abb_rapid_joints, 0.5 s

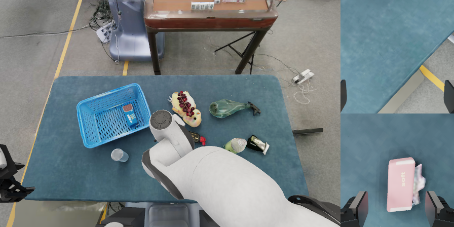R joints 20 18 12 -134 -7 151 40, 432 25 65, -1 -1 -100, -74 -68 1, 51. L joints 24 -40 15 -152 11 112 35, 253 471 309, 0 0 -100, -75 -66 0, 85. Camera 271 -22 872, 36 4 -93, 3 -100 -3
T_ROB_R: MoveAbsJ [19.6,17.8,11.8,-134.4,-7.2,151.0,39.9], vmax, fine, tool0;
T_ROB_R: g_MoveTo 51.3;
T_ROB_L: MoveAbsJ [24.5,-40.5,14.8,-152.4,10.5,112.4,35.4], vmax, fine, tool0;
T_ROB_L: g_MoveTo 84.9;

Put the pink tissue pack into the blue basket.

T_ROB_R: MoveAbsJ [20.9,17.1,10.1,-135.9,-7.0,152.6,40.4], vmax, fine, tool0;
